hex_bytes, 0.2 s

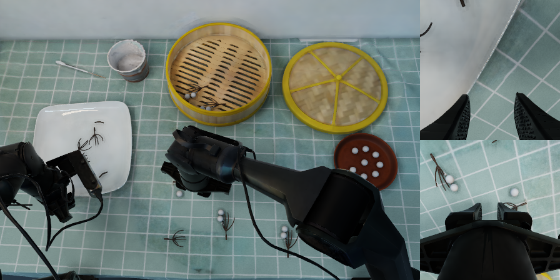R -50 803 222, 1 100 -2, -94 2 35, 24. L -331 784 197, -1 100 0, 55 1 -84, 36. Camera 855, -3 92 38, 100 3 0

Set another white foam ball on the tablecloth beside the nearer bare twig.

6B75A88098118047AAC55800800800800800800A24
